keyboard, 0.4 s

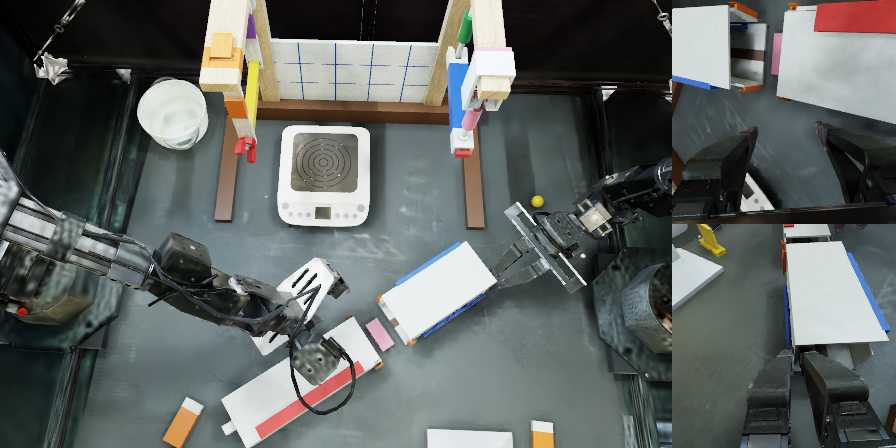R 241 786 200, -75 46 -48, -54 0 84, 3. L -8 780 168, 54 83 13, -64 50 -58, 59. Camera 836, 0 93 36, 100 0 0

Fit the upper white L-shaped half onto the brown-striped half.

R> f5 x3
